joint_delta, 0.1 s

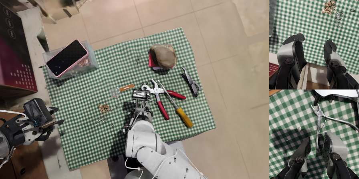R joints -92 -90 55 -104 -106 56 77, 310 -80 31, 38 -14 -92, -38 -93 -1, 21. L joints -19 -23 34 -109 21 -30 -29, 379 211 208, 13 -48 -86, -97 -26 0, 30. Camera 374 -71 683, 3 0 -100, -29 -96 -1

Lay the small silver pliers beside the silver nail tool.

R480436539531463514484501 L500500500500500500500501
